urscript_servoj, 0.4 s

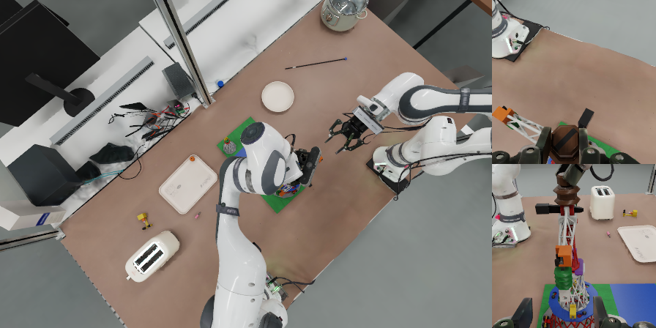R joints 37 -39 -9 -158 72 131 -107, 305 -184 364, 0 87 -48, 100 0 1, 57. L joints -6 22 -50 -80 -20 88 101, 310 2 438, -56 -29 -77, -45 89 -1, 26. Camera 409 205 1181, 10 -9 -99, -68 -74 0
servoj([0.6440, -0.6770, -0.1513, -2.7621, 1.2494, 2.2924, -1.8659]) # right
rq_move(84) # right
servoj([-0.1073, 0.3794, -0.8735, -1.3918, -0.3577, 1.5383, 1.7628]) # left
rq_move(178) # left

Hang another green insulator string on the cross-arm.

servoj([0.5618, -0.6272, -0.1845, -2.7257, 1.1227, 2.2579, -1.8144]) # right
rq_move(159) # right
servoj([-0.1076, 0.3802, -0.8735, -1.3910, -0.3571, 1.5374, 1.7624]) # left
rq_move(57) # left
